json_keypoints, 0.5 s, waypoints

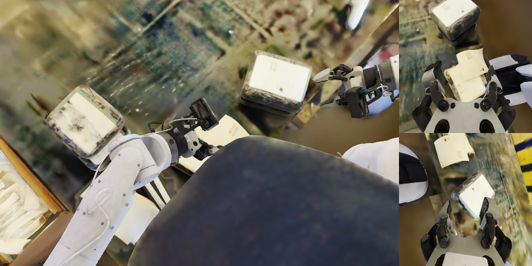R 158 -447 162, 57 63 -53, 81 -31 50, 69. L 290 -174 161, -21 -78 -59, -97 26 1, 94. Camera 175 -6 979, 16 -17 -97, -72 -69 0
{"right": {"points": [90.3, -522.5, 226.1, 122.3, -433.1, 140.2, 194.4, -460.7, 184.5]}, "left": {"points": [315.4, -80.2, 231.5, 235.1, -159.5, 161.3, 345.4, -188.6, 160.7]}}

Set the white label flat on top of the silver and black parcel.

{"right": {"points": [78.7, -499.6, 213.5, 119.3, -416.9, 126.2, 180.8, -432.3, 179.3]}, "left": {"points": [326.0, -15.1, 234.5, 245.9, -94.6, 164.1, 357.1, -123.5, 164.0]}}
